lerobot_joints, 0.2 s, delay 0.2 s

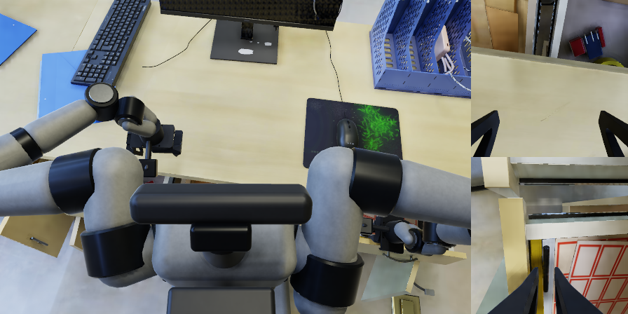R joints -34 92 -94 -93 -2 -16 -5, 126 -419 -98, 18 22 -96, 97 -18 15, 14. L joints -26 80 -33 -138 -36 -47 -75, 309 185 74, 2 2 -100, 2 100 2, 89. Camera -113 -9 859, 46 -1 -89, -1 -100 1
{"right_j1.pos": -34.3, "right_j2.pos": 92.5, "right_j3.pos": -93.7, "right_j4.pos": -92.9, "right_j5.pos": -2.3, "right_j6.pos": -15.5, "right_j7.pos": -4.7, "right_grip.pos": 16, "left_j1.pos": -25.9, "left_j2.pos": 80.1, "left_j3.pos": -33.4, "left_j4.pos": -137.8, "left_j5.pos": -36.4, "left_j6.pos": -46.6, "left_j7.pos": -75.3, "left_grip.pos": 99}

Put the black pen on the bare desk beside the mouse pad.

{"right_j1.pos": -34.1, "right_j2.pos": 91.9, "right_j3.pos": -92.5, "right_j4.pos": -89.9, "right_j5.pos": -0.6, "right_j6.pos": -20.4, "right_j7.pos": -18.6, "right_grip.pos": 18, "left_j1.pos": -25.9, "left_j2.pos": 80.1, "left_j3.pos": -33.4, "left_j4.pos": -137.8, "left_j5.pos": -36.4, "left_j6.pos": -46.6, "left_j7.pos": -75.3, "left_grip.pos": 99}
